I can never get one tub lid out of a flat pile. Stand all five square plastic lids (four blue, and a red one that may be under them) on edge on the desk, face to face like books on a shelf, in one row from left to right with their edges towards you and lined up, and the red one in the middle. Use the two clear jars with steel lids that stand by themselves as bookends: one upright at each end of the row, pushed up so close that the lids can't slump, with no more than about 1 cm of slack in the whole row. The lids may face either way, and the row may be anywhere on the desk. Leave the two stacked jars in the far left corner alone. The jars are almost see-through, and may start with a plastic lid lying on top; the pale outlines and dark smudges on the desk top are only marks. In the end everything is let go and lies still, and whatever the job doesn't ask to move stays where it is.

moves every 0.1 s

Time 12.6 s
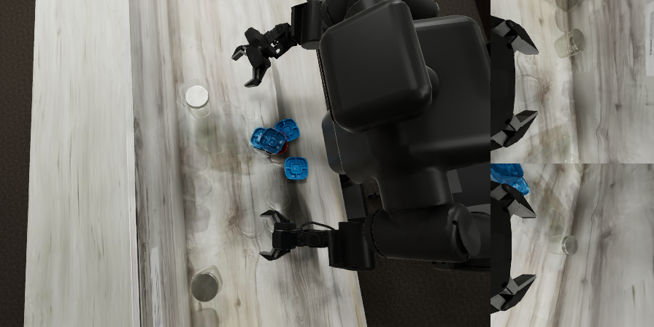C579 R490718372424557468461501592107e613658380 L507722237420561503502499600107e631657238

R509504489501497499500
R518508479501493499500
R524510473501491498500e507478522
R526512473502491497500e505476529
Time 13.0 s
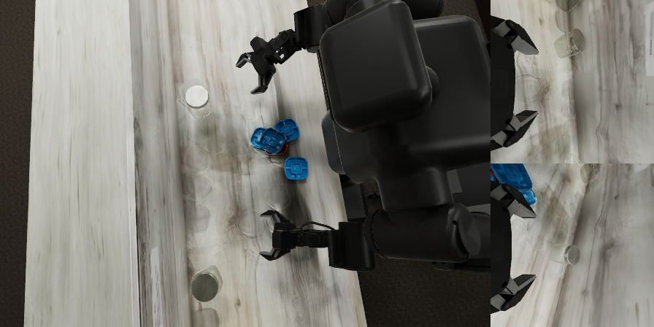C579 R496721365428558462454500589107e615654383 L507722237420561503502499600107e631657238

R528513471502489497500
R519508480501493498500
R518509482501493498500e498488517
R522509476502490498500e496487521
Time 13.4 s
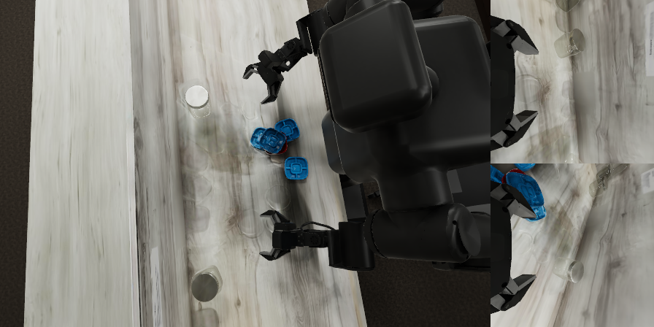C579 R504724355434561456443499582107e615649390 L507722237420561503502499600107e631657238

R527512472502488497500
R518508481501493498500
R517507482501492498500
R521509477502489498500
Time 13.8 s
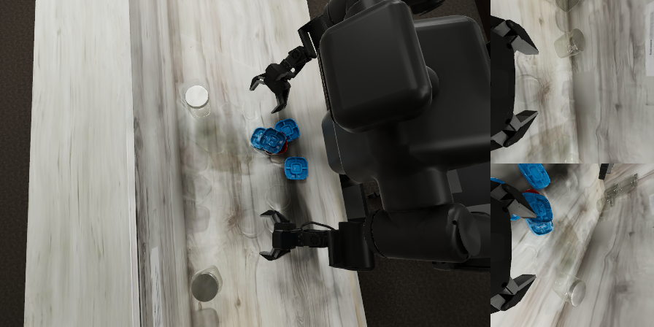C579 R512728347442564449433498574107e614646394 L507722237420561503502499600107e631657238

R525511472502488497500
R516507483501493498500
R516506483501492498500
R519508480502489498500
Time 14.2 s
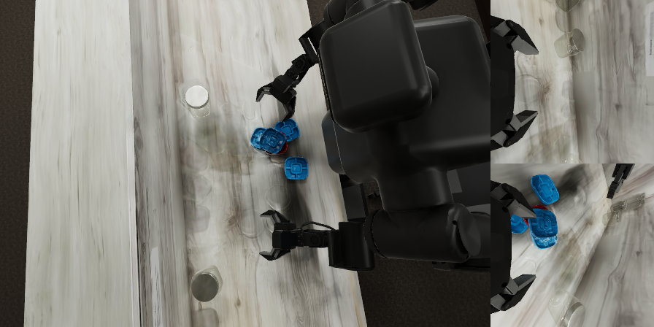C579 R520731338452567444423499564107e613646397 L507722237420561503502499600107e631657238

R519507478501489497500
R512505485501492498500
R509503488501494499500
R509503489501494499500
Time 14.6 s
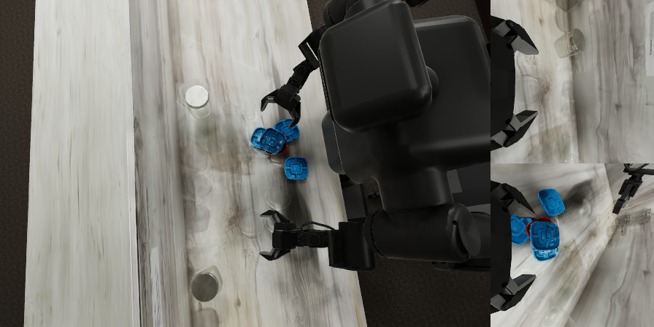C579 R525733333459569440417500556107e611646399 L507722237420561503502499600107e631657238

R508503489500494499500
R506502491500495500500
R505502494501497500500
R505502495501497500500
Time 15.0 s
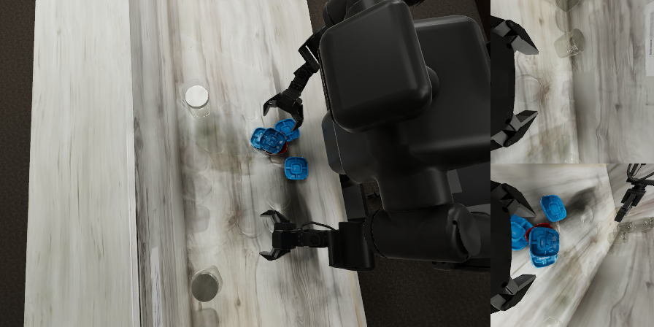C579 R528734330464570439414500550107e609647400 L507722237420561503502499600107e631657238

R504501494
R503501494500497499500
R504502495500497499500
R502501497
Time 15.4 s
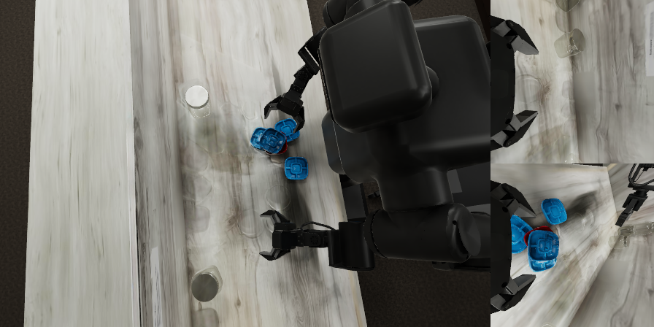C579 R530735328467571437412501547107e608648401 L507722237420561503502499600107e631657238

R501501498
hold
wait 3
R496509492
R492518485500501500500
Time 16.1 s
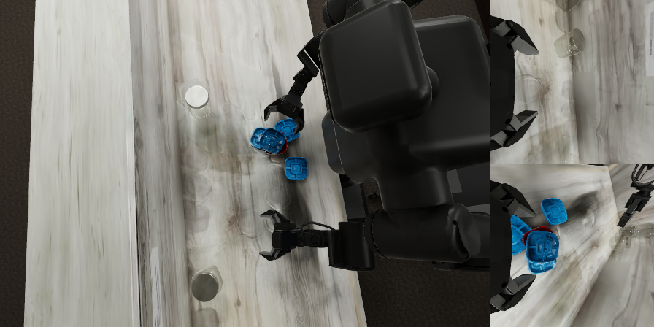C579 R529738326467571438412501547107e607650400 L507722237420561503502499600107e631657238

R488521480500503500500
R488519480
R492511486
R494508491
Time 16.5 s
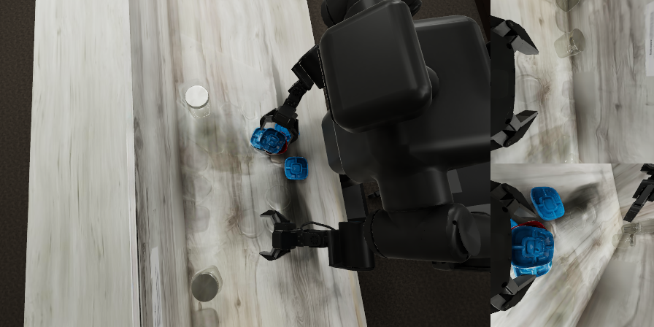C579 R526745320466571439413500549107e604658394 L507722237420561503502499600107e631657238

R494509491
R495507492
R496505494
R498502497500501500472
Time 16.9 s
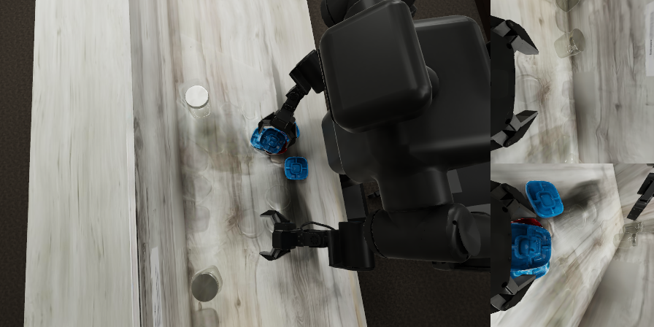C579 R524747317466571439413500549104e603661392 L507722237420561503502499600107e631657238

R499500498500501500472
R500500499499500500479
R500500499499500500490
R500488500500500500490
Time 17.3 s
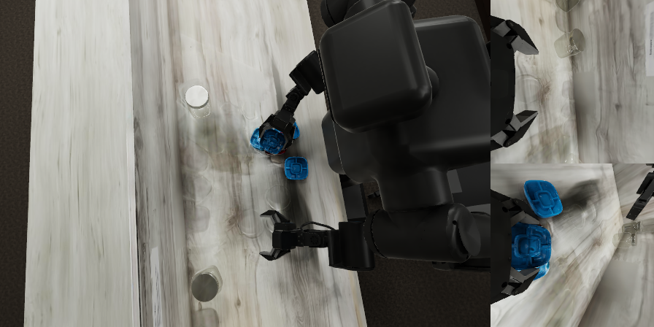C579 R524747317466571438413501549089e603661392 L507722237420561503502499600107e631657238

R500476500500500500490
R500482500
R501495501
hold
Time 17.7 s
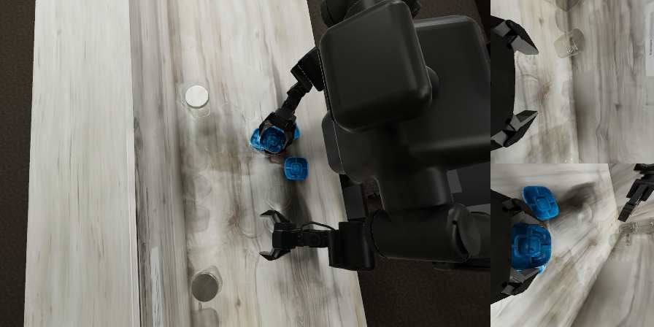C579 R524741317466571438413501549089e604659393 L507722237420561503502499600107e631657238

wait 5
R495497495499505498490 L505503506500503500500
R489494491497509496490 L510505513500506500500
R485488486494513494490 L517510520500511499500e505486467
R484485487493516492490 L520512523500514500500e503484459
